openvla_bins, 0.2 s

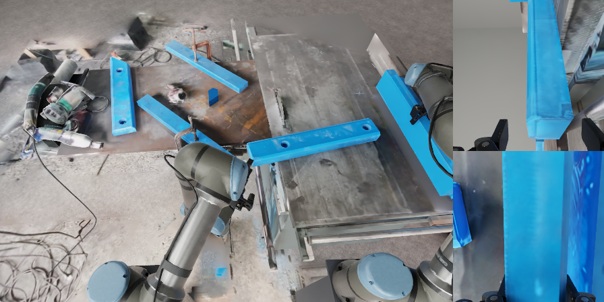R 819 -126 1103, 1 57 82, 100 -7 4, 50. L 105 60 1119, 51 -72 47, 2 56 83, 74. Camera 995, -1 -56 -83

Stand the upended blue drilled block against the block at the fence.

128 133 135 128 128 128 28 131 123 132 128 128 128 217
